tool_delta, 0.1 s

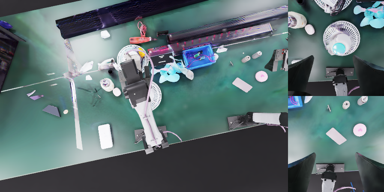R 664 786 286, -5 88 46, 99 -1 13, 87. L -42 784 191, -6 88 48, 99 -1 16, 87. Camera 1090, 0 99 16, 100 0 0

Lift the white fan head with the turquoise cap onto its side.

L494503508499497503500
